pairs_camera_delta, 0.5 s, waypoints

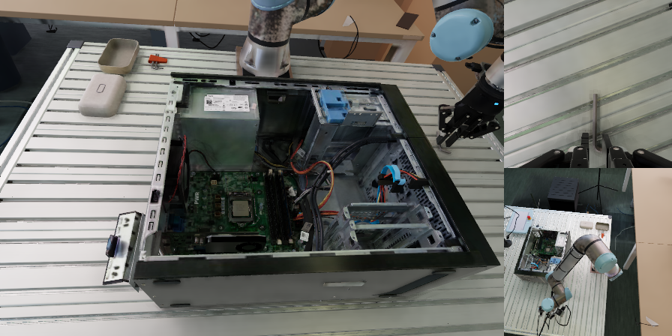R 485 -70 685, -10 59 80, 95 30 -11, 18. Camera 483, 10 -59 -80

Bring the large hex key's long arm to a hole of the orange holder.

position x=+1 y=+0 z=+7
